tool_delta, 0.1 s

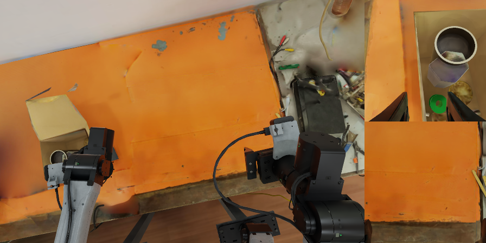R 192 578 15, -11 88 46, 98 1 22, 98. L -331 726 -47, -66 75 -6, -17 -7 98, 36. Camera 890, -2 99 13, 100 2 0

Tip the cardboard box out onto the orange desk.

L503498503507507493499
